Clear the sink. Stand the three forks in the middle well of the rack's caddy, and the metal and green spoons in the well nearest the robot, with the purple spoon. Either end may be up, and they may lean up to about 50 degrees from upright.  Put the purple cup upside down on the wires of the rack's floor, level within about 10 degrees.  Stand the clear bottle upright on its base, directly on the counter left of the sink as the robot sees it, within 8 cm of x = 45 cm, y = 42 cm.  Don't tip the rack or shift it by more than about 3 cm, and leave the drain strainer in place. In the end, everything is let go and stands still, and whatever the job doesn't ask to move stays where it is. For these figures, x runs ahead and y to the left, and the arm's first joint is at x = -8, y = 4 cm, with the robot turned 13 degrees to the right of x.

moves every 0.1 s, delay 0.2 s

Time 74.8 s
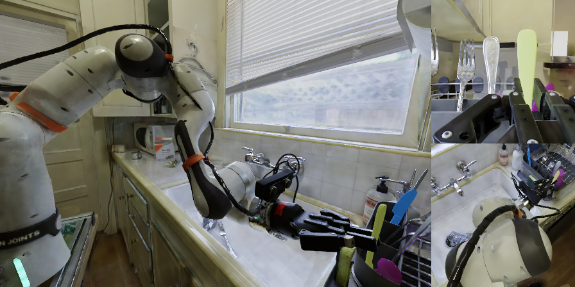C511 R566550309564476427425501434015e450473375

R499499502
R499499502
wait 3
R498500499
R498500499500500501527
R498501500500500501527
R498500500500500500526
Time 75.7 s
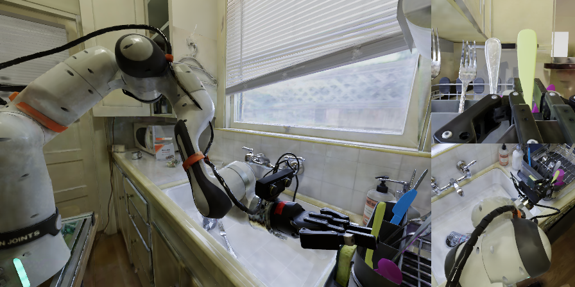C511 R567550309564476427425501434016e450473375

R498500501500500500518
R490504512506499503509
R482508523511498505500
R472519541523498511500
R465525555532497515500
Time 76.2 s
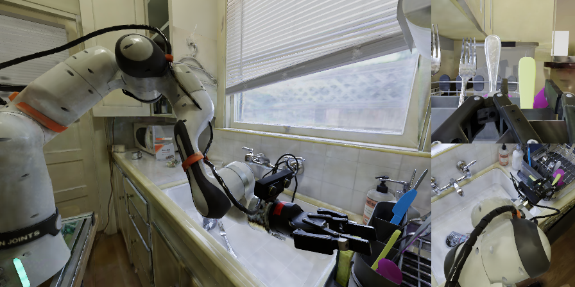C511 R565552311565479427426500433042e448471375

R463534563539497518500
R463534565541498520500
R464534564541500520500
R466536563541501520500
R466538564540502520500
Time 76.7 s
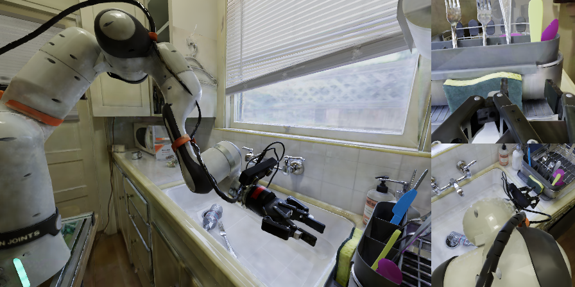C511 R555567334567525430426513434042e439459372

R466541565539503521500
R464542567537504521500
R464542568535505521500
R462542569533505521500
R461542569532505521500
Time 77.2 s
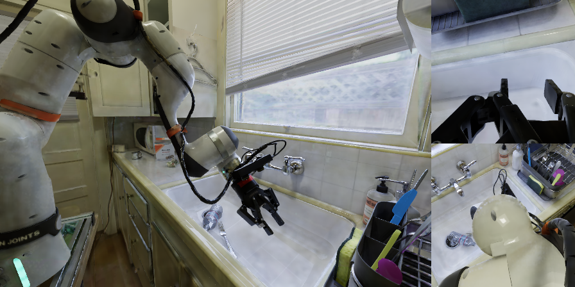C511 R542585362551572453418523447042e436452365

R460543568531506521500
R460546567530506521500
R460550566529506522500
R460554566529506523500
R465554558527506523500
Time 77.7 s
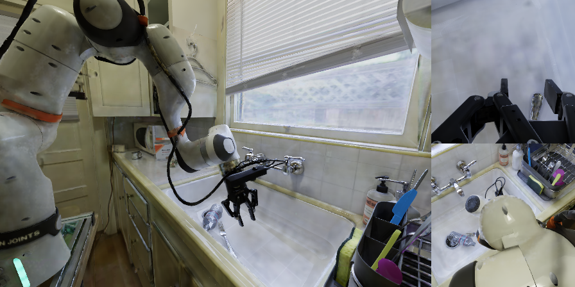C511 R526599390525596484409517462042e441455360

R471552552526506522500
R485545537522506518500
R494538527518505515500
R502526516512503509500
R505516512508502505500
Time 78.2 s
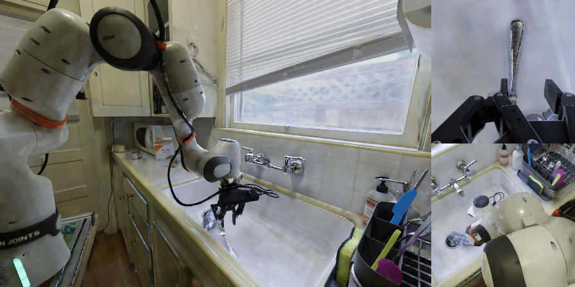C511 R512616406499599511404502472042e452464352

R505507509505501503500
R504502509503500502500
R503500508
R502500506
R501501503
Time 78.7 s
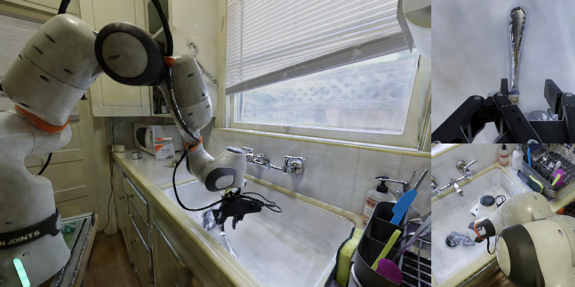C511 R513619408496599516404500474042e456470348

R500502500
R499502498
R499501498
hold
hold
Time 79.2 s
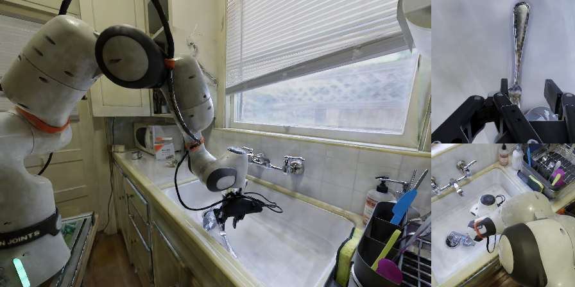C511 R514620409494598518404499474042e457471347

hold
hold
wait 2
R500520503500501499490
R500541506499502499490
R500550508499502498493
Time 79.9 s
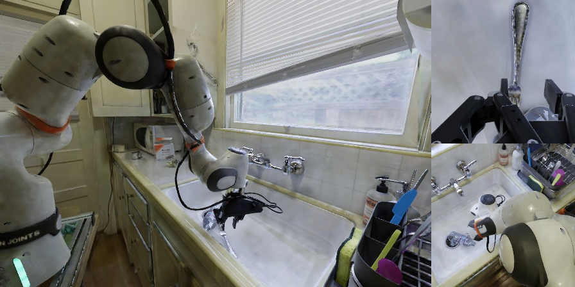C511 R514620409494598518404499473039e458473348

R502553510500502497500
R504544510500502497500
R507534508500502497500
R509523505500502496500
R510516503500502496500
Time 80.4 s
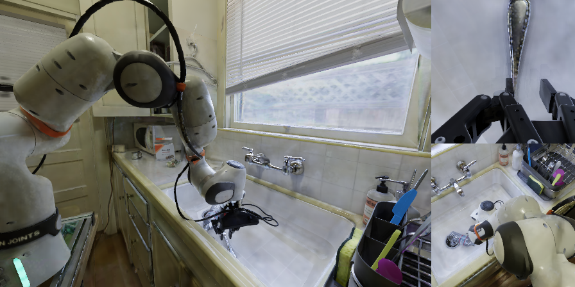C511 R511635411492598518404497473032e462481351

R508512502499502496500
R507509501499501496500
R506507501499501496500
R506505501499501496500
R505505501499501496500
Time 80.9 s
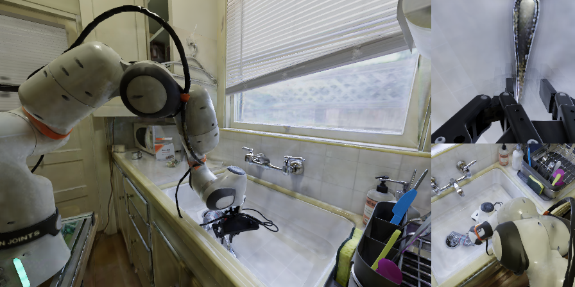C511 R512638412492598518404497474032e463485353

R505505501499501496500
R504504501499502497500
R502503501
R501501500
hold
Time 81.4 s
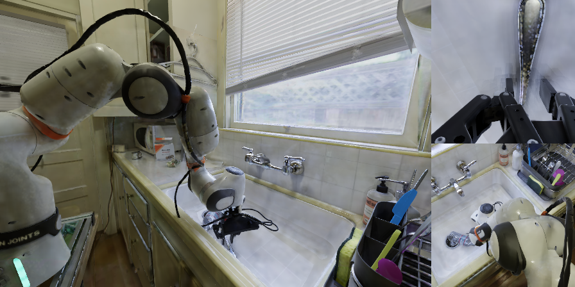C511 R513639412495598517403500474032e463486354

hold
hold
hold
hold
R500499500500500500468
R500499500500500500468
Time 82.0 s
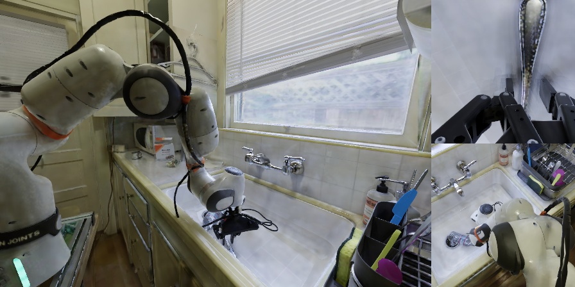C511 R513640412496598517403500475032e463486354

R500499500500500500471
R500498500500500500481
R501498498500500500489
R502498497500500500490
R503496495500500500490
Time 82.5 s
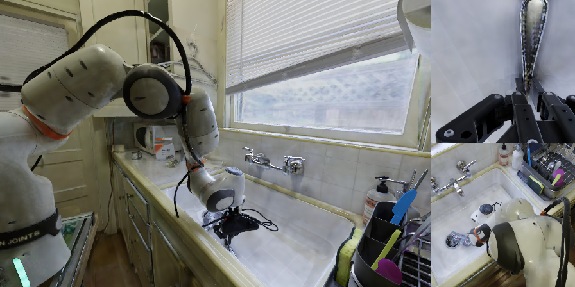C511 R513640412496598517403500475010e463486354

R504495494
R506481490
R508467487
R516446474493496494490
R520430461485493489490
R522421448478492486490
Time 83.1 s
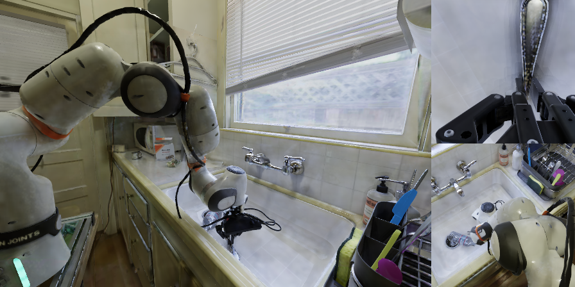C511 R519635410499599517403503476010e461482354

R523418441474493484490
R523418440474493484490
R524420439474494484490
R524424439474495485490
R525426439475495486490
